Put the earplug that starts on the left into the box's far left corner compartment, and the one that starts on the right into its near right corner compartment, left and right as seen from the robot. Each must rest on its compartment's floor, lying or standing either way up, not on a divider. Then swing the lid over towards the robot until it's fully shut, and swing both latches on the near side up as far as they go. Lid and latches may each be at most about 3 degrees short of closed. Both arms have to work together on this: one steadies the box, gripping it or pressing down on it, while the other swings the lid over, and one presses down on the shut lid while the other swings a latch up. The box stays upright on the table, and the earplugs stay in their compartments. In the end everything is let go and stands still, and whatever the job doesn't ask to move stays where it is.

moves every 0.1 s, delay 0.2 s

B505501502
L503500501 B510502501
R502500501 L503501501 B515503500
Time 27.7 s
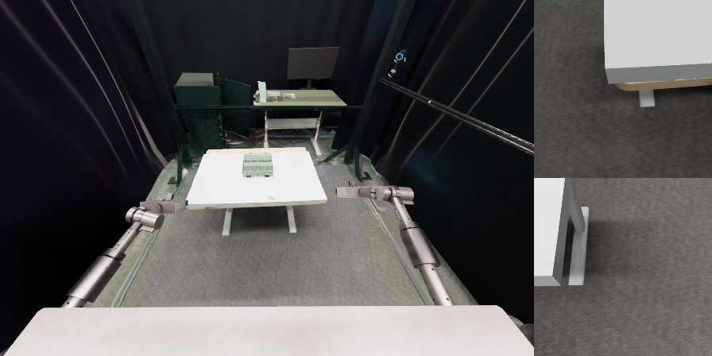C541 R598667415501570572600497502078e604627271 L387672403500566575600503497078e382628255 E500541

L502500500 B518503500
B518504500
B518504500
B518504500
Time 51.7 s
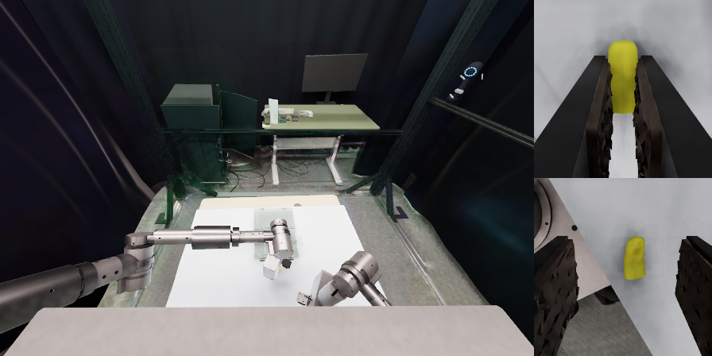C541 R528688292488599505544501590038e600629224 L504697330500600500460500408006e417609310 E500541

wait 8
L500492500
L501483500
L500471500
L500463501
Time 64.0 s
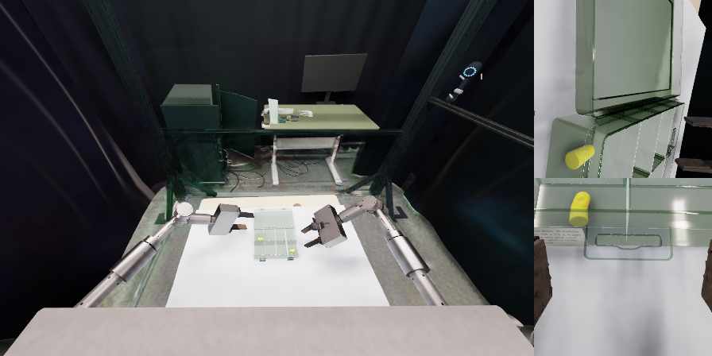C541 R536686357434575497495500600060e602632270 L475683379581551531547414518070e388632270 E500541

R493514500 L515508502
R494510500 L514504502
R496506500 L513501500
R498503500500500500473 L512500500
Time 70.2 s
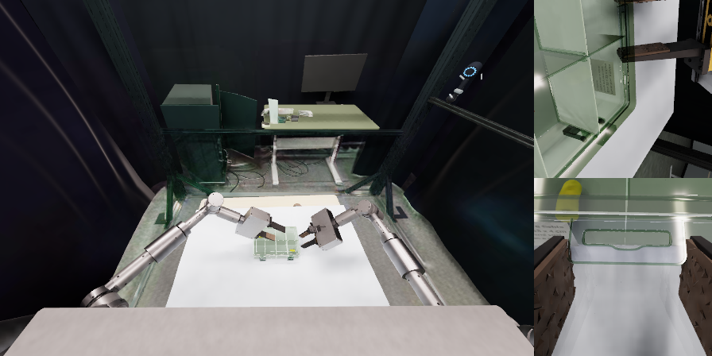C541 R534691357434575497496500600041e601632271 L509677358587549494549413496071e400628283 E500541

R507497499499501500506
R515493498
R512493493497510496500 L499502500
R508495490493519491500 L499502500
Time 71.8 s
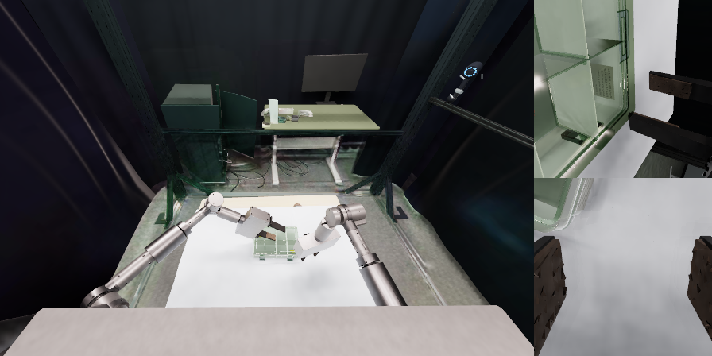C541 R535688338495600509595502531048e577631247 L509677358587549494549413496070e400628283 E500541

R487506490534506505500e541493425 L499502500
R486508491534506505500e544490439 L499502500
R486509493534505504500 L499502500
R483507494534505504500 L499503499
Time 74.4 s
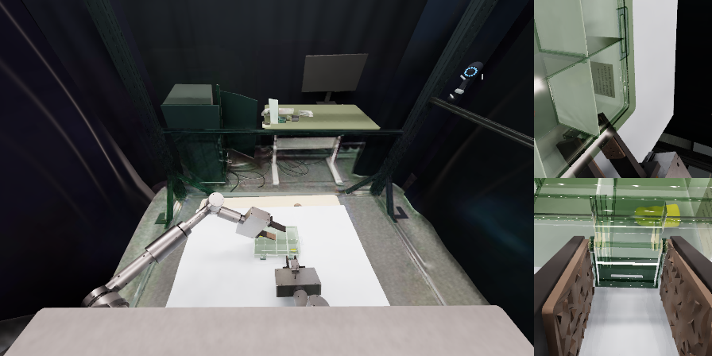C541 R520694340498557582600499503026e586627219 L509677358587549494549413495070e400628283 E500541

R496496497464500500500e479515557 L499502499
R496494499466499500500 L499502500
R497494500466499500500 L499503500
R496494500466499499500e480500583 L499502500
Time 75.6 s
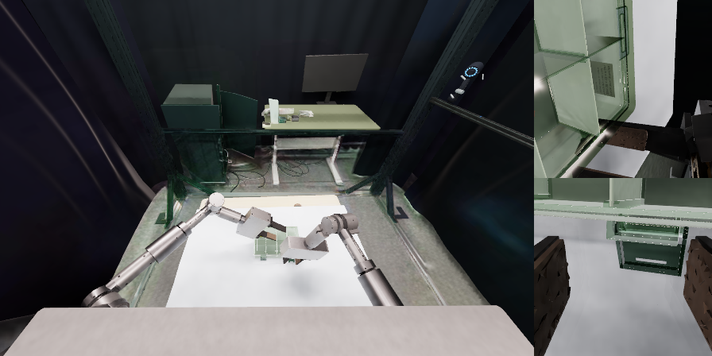C541 R518690336466594509594533505045e579632246 L510677358587549494549413496070e400628283 E500541

R504500497500503529505e521499482 L498502500
R503499497500503530505e519500488 L499502500
R504500498500501517500 L499502499
R502500500499501504500 L499502499
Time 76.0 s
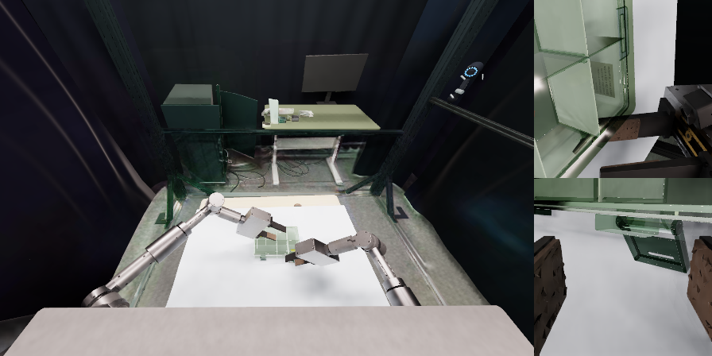C541 R519689336434574511575566504048e587631237 L510677358587549494549413496070e400628283 E500541

L499502500
L499503500
L499503499
L499502499
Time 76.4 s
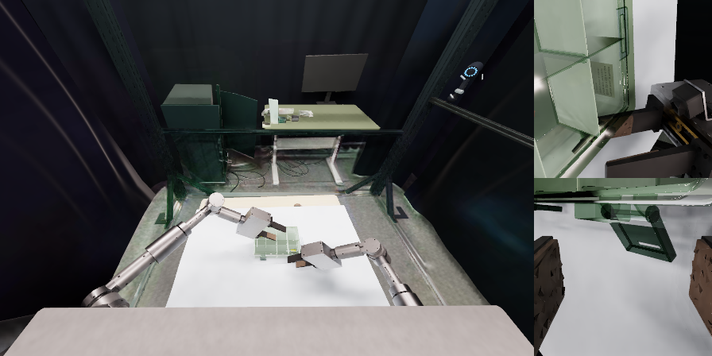C541 R521690335424564512565576502050e589631236 L510677358587549494549413496070e400628283 E500541

L499502500
L499502499
R495500499 L499502499
R490500499 L499502500
R491498499 L499503500
R494497498 L499503499
R495492498 L499502499
R497489497 L499502500
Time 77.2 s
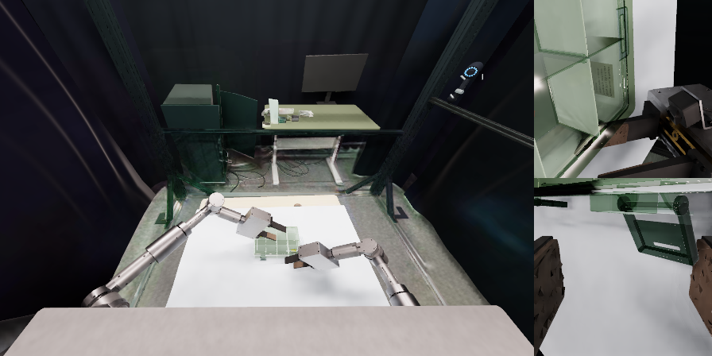C541 R518690334424564511565576502050e588631235 L510677358587549494548413496070e400628283 E500541

R499488500e508501499 L499502500
R500487502e509502502 L499502499
R500490507 L499502499
R499493510 L499502500
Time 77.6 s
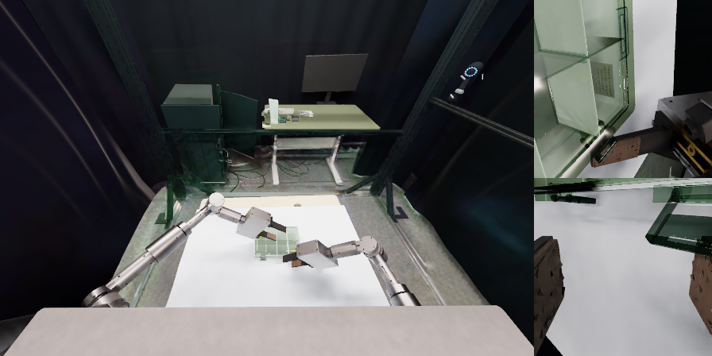C541 R516685333424564511565576502050e588631235 L510677358587549494548413496070e400628283 E500541

R500497509 L498502500
R500499507 L499503499
R500500505 L499503499
R500500504 L499502500
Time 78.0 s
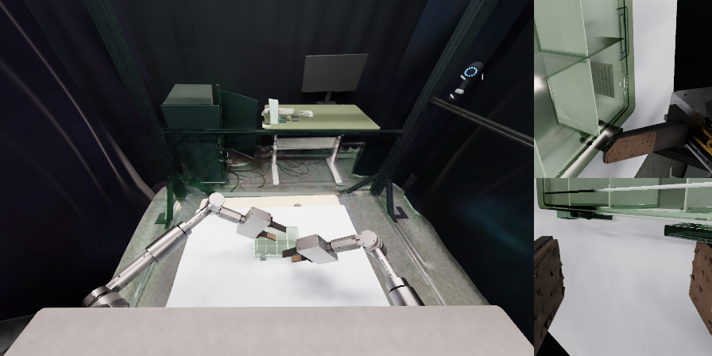C541 R515682336424564511564577502050e589632238 L510677358587549494548413496070e400628283 E500541

R500500502 L499502500
L499502499
L499503499
L499502499
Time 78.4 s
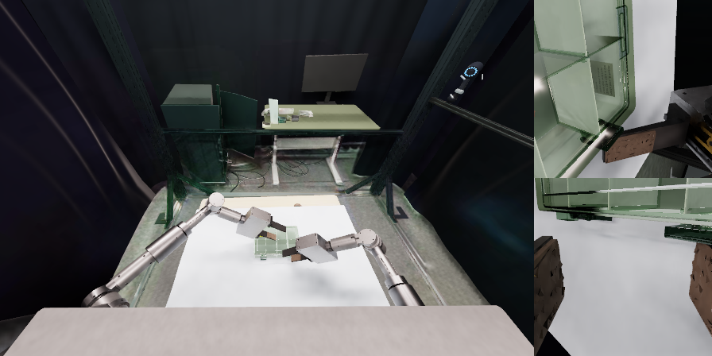C541 R515682337424564510564577502050e589632239 L510677358587549494548413495070e400628283 E500541

L498502499
L499503499
L499503499
L499502499
R498500494 L499502499
R497501486 L499502499
R495505487496498486500 L499503499
R492507491492496471500 L499503499
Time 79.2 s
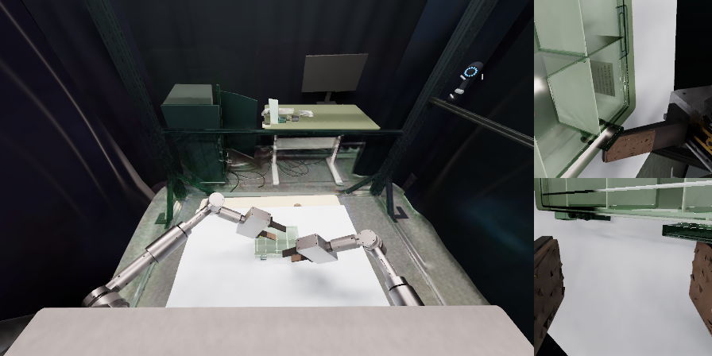C541 R515682336424564511565576502050e589632240 L510677358587549494548413495070e400628283 E500541

R490505496492493465500 L499502499
R491506498492493465500 L498502500
R489505500492494465500 L499502500
R488504499492494465500 L499502499
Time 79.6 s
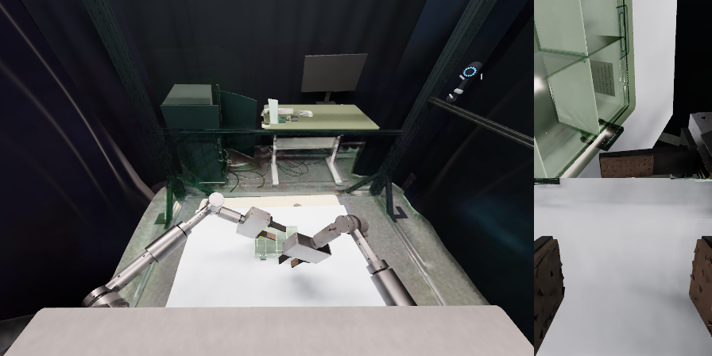C541 R513686332455589499589545499050e585633251 L510677358587549494548413495070e400628283 E500541

R485503501504496475500e478491538 L499502499
R483503503517497485500e494499507 L499503499
R483505501527499494500 L499503499
R483505502534500499500 L499503499
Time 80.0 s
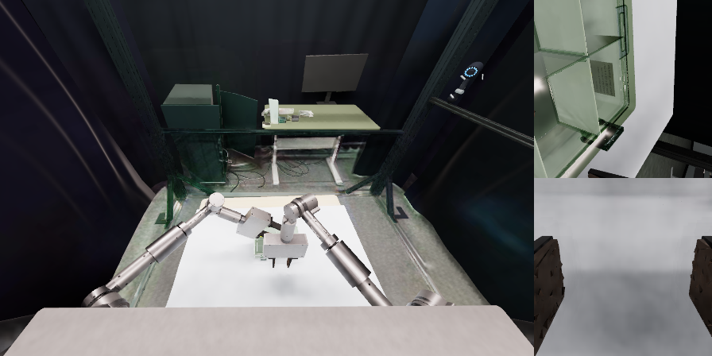C541 R508688331496600496600504503050e575630269 L510676358587549494548413495070e400628283 E500541

R483506500536499501494 L499503499
R483506500537499501494 L499502500
R483505500537499501495e520505483 L498502500
R481504500536499501500e510503493 L498502499
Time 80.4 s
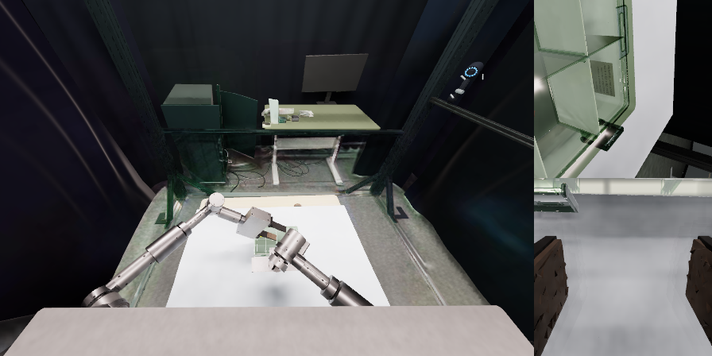C541 R500690333499589545600500503046e581633257 L510677358587549494548413495070e400628283 E500541

R482504502536499500500 L499502499
R489502501521498499500e495500506 L499502499e500500502
R494499499506498499500e500500513 L499503499e500500502
Re502500516 L499503500e501500501
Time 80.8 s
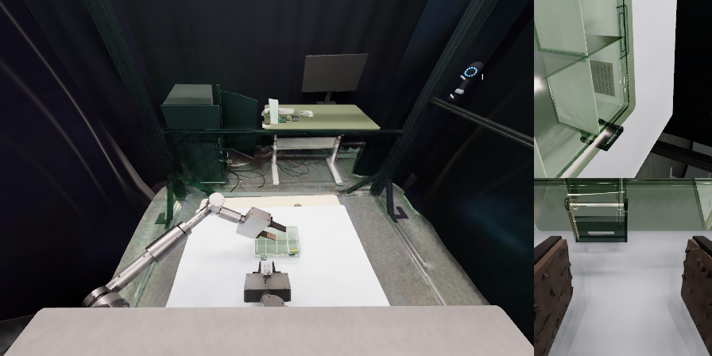C541 R493692333497558582600500503043e585634254 L510677358587549494548413495070e400628283 E500541

Re503500516 L499502500e501500501
Re503500517 L499502499e500500501
Re502499517 L499502499e500500501
Re502499519 L499502499e501500501
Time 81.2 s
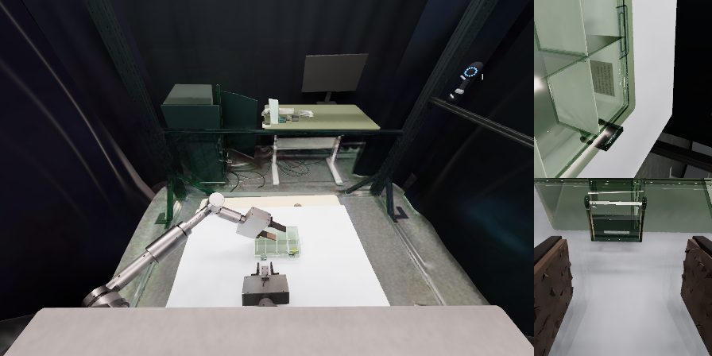C541 R493692333497555583600500504043e584634259 L510677358587549494548413496070e400628283 E500541

Re502498521 L499502499e501500501
Re501498523 L499503499e501500501
Re501497523 L498503500e501500501
Re500496523 L498502500e500500501
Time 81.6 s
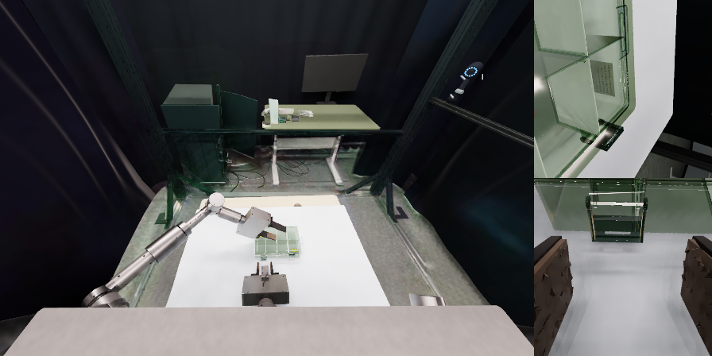C541 R493692333497555583600500504043e585634265 L510677358587549494548413495070e400628283 E500541

Re500496524 L499502499e500500501
Re499495524 L499503499e501500501
Re499495523 L499503499e501500501
Re498494523 L499502500e500500501
